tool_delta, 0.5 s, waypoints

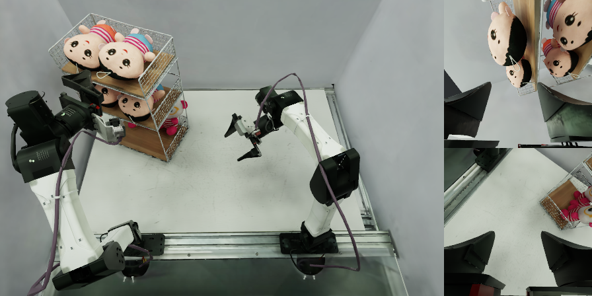R 43 725 432, -84 45 -32, -47 -26 84, 86. L -337 486 460, 34 24 91, -24 96 -16, 86. Camera 968, 0 86 51, 100 0 0

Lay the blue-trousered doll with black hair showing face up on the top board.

R500500500500500499501 L503504495497499500501
